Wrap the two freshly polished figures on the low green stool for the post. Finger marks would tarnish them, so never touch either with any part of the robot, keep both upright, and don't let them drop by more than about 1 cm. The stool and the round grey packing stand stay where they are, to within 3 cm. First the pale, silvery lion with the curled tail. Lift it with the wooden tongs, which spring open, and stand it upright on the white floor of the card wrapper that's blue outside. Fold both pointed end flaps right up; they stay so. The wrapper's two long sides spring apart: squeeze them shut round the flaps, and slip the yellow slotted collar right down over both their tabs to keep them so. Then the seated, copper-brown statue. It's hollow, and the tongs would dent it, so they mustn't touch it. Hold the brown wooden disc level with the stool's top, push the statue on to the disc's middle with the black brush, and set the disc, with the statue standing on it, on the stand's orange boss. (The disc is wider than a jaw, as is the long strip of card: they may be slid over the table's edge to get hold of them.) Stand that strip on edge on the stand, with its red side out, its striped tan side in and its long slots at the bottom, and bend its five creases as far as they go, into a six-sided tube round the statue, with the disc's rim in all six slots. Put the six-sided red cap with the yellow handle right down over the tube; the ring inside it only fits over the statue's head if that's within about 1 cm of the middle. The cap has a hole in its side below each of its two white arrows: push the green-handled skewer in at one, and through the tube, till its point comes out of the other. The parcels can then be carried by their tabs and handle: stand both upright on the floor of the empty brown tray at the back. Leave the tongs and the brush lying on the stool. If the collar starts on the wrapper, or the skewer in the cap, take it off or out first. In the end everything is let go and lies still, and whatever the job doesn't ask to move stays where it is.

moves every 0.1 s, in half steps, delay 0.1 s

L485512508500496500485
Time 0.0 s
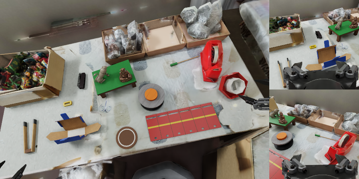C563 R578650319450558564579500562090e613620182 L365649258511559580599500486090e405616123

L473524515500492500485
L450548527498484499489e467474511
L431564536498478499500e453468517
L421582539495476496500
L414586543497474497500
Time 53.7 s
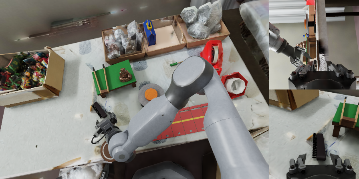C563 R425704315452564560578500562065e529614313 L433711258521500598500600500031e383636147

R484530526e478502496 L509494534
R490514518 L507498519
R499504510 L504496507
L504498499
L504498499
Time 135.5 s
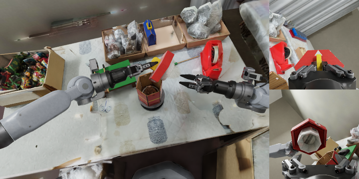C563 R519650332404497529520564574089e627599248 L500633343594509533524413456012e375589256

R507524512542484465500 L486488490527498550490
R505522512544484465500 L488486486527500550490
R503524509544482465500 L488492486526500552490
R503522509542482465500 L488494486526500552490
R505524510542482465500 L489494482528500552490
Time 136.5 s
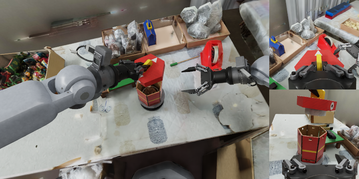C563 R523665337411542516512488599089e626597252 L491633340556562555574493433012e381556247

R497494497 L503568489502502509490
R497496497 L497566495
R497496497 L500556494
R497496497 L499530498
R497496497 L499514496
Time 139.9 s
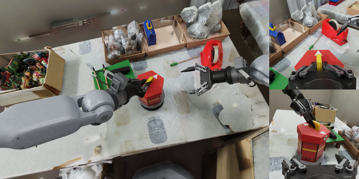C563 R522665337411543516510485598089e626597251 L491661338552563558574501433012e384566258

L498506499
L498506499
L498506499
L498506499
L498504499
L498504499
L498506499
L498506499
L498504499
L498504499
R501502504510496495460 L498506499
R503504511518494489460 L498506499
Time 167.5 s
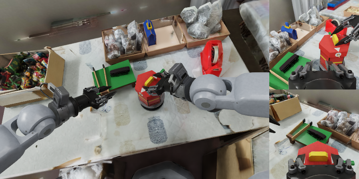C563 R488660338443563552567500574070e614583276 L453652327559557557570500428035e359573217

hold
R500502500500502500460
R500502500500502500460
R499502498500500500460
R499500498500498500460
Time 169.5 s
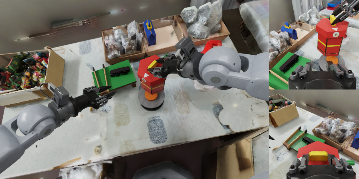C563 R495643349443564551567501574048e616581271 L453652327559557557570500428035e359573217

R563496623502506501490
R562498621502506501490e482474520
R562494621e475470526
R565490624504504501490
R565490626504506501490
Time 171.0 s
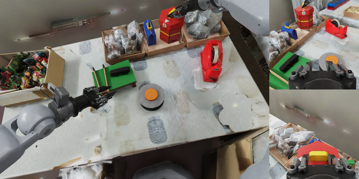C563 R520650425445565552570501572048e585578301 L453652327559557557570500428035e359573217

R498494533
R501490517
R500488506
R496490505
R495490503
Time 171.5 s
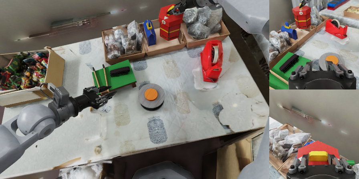C563 R521651430446565553570500571048e579581305 L453652327559557557570500428035e359573217

R495490503
R495490503
R494488505
R495488503
R497492503
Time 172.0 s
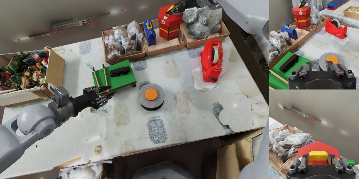C563 R520650430446565553570500571048e579581305 L453652327559557557570500428035e359573217

R497492503
R499490504
R497492503
R497492503
R498492501
R498492501
R497492503
R499490504
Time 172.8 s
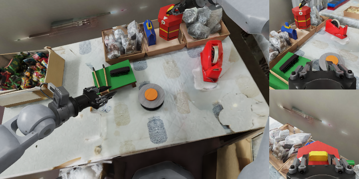C563 R520650430446565553570500571048e579581305 L453652327559557557570500428035e359573217

R499490504
R497492503
R499492504
R498492501
R498492501
R498492501
R499490504
R499490504
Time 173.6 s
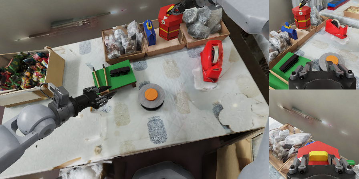C563 R520650430446565553570500571048e579581305 L453652327559557557570500428035e359573217

R499490504
R499492504
R499492504
R498494501
R498494501
R498494501
R498494501
R498494501
R498494501
R498494501
R498494501
R499494502
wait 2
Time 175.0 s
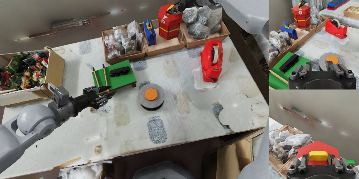C563 R520650431445564554570500571048e579581305 L453652327559557557570500428035e359573217

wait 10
R498520501
R498538501
R496566501
R493578502
R493580502
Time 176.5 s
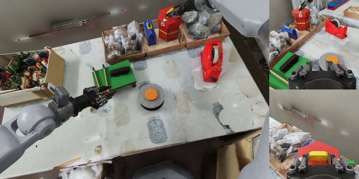C563 R519657432445564554570500571048e578584306 L453652327559557557570500428035e359573217

R496578501
R498558501
R498542501
R499528504
R500526500
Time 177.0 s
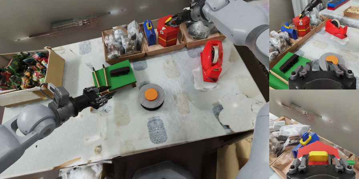C563 R518670432445564554570500571048e575592309 L453652327559557557570500428035e359573217

R500526500
R498524499
R497518497
R499510498
R499508498
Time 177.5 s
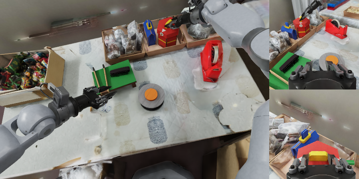C563 R518674433445564554570500571048e573594310 L453652327559557557570500428035e359573217

R499508498
R499508498
R499508498
R499508496
R499508496
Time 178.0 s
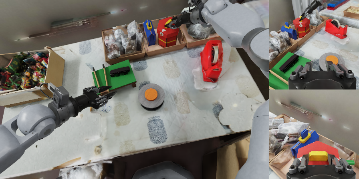C563 R518674433445564554570499571048e573594310 L453652327559557557570500428035e359573217

R499508496
R501508496
R501508496
R501508496
R501508496
R501508498
R501506498
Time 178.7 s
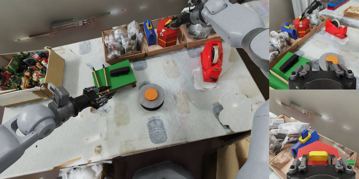C563 R518674433445564554570500571048e573594310 L453652327559557557570500428035e359573217

R501504498
hold
hold
R501502498500502500528
R501500498500502500528
R501494498500500500525
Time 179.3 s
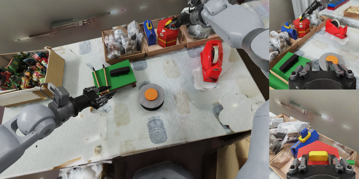C563 R518675433446564554571500571058e574594309 L453652327559557557570500428035e359573217

R500488500500500500508
R514478488
R526470476
R539448466
R540436456
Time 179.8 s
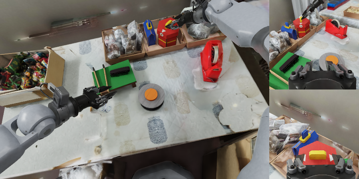C563 R522669429446564555571500571074e580589306 L453652327559557557570500428035e359573217

R541412454
R542402452
R538404457
R535414460
R524442468
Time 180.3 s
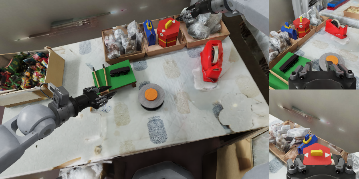C563 R533647419446564555571500571074e595577294 L453652327559557557570500428035e359573217

R516456480
R508484488
R505496497
R503504497
R502504499
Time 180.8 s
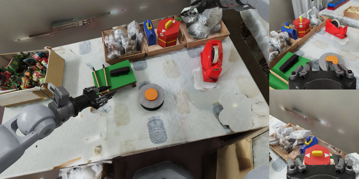C563 R536640415445563555571500571074e599574289 L453652327559557557570500428035e359573217

R502504499
R502504499
R502504499
R504502499
R504502499
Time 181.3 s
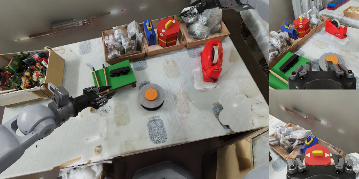C563 R535640415445563554571500571074e599574289 L453652327559557557570500428035e359573217

R504502499
R504502501
R504504501
R504504499
R502504499
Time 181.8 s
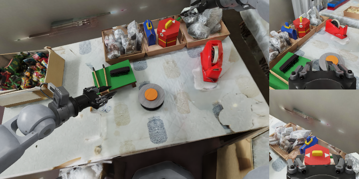C563 R536640415445563555571500571074e599574289 L453652327559557557570500428035e359573217

R502504499
R502504501
R502504501
R502502501
done
